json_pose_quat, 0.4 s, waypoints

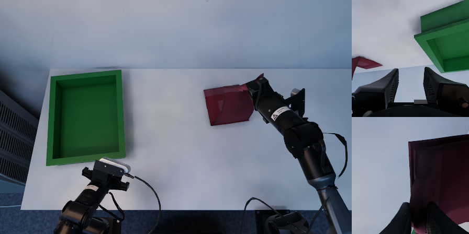R 363 -177 360, 82 30 -49, -41 -30 -86, 12. L 184 229 177, 67 -24 -70, 35 94 0, 33. Camera 7 42 1063, 36 -1 -93, -2 -100 0
{"right": {"position": [0.363, -0.177, 0.360], "rotation": [0.393, -0.740, 0.444, -0.317], "gripper": 0.012}, "left": {"position": [0.184, 0.229, 0.177], "rotation": [0.381, 0.163, 0.908, -0.066], "gripper": 0.033}}

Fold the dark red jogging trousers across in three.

{"right": {"position": [0.277, -0.206, 0.264], "rotation": [0.394, -0.726, 0.485, -0.286], "gripper": 0.000}, "left": {"gripper": 0.034}}
